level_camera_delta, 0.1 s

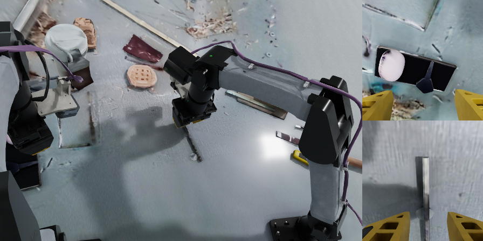R 171 661 365, 2 100 -2, 91 -1 40, 31. L -185 567 247, 0 100 0, 59 1 -81, 55. Camera 697, 20 86 47, 97 -23 0

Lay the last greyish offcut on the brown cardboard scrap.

R497521504502500501499 L502496500499498500501
